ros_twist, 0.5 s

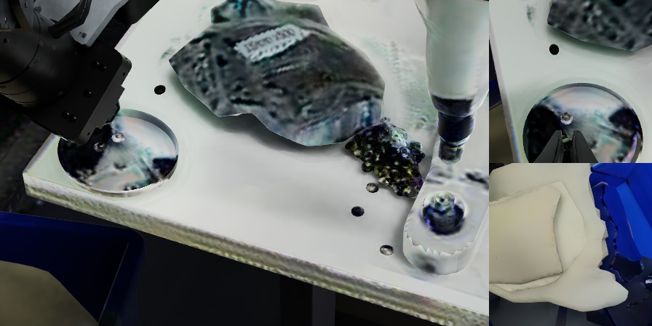R 274 -269 319, 47 0 -88, 1 -100 0, 98. L 368 499 51, 56 8 -83, 10 -99 -4, 8. Camera -97 -106 751, 50 49 -71, 68 -73 -3

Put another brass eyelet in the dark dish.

right_twist: {linear: {x: 0.000, y: 0.000, z: 0.000}, angular: {x: 0.00, y: 0.00, z: 0.00}}
right_gripper: {position: 0.098}
left_twist: {linear: {x: -0.002, y: -0.001, z: -0.007}, angular: {x: -0.01, y: 0.02, z: 0.00}}
left_gripper: {position: 0.003}
